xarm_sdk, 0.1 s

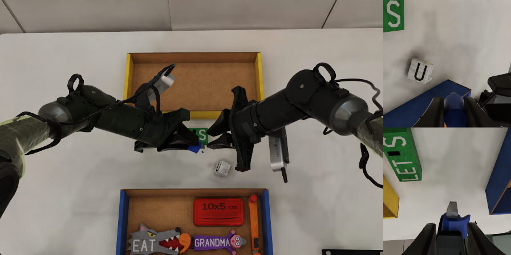R 276 -41 142, -2 66 -75, -100 0 3, 22. L 279 9 125, -5 -78 -62, 10 -62 78, 16. Camera -9 -11 857, 40 2 -92, 0 -100 -2
right.set_servo_cartesian([275.8, -40.7, 141.6, 177.9, 41.0, -91.4])
right.set_gripper_position(187)
left.set_servo_cartesian([279.1, 9.0, 124.9, 128.8, 6.2, 1.3])
left.set_gripper_position(132)

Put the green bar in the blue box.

right.set_servo_cartesian([277.8, -48.4, 151.3, 178.8, 40.8, -91.1])
right.set_gripper_position(189)
left.set_servo_cartesian([279.1, 9.0, 124.7, 128.8, 6.2, 1.3])
left.set_gripper_position(0)
